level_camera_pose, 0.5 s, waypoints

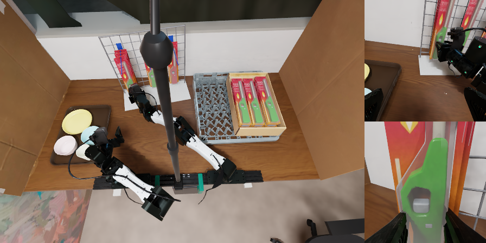R -328 842 728, -52 -10 85, 85 0 53, 36. L -372 776 393, -10 13 99, 99 -12 11, 91. Camera 976, -1 87 49, 100 1 0
R418711432448490585585500553036 L407694348490513599599488511091

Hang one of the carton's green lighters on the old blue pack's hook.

R418710432448489585585500553051
